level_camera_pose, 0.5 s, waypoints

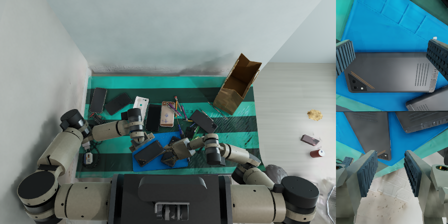R -12 1140 116, -65 74 -17, 51 27 -81, 31. L -128 1182 186, -3 100 4, 82 0 57, 76. Camera 1226, 1 95 30, 100 -1 0
R497785279435574483551527419031 L468796297497600504582500557076

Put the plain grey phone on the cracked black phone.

R494788279435574483551527418030 L468797296497600504582500557076
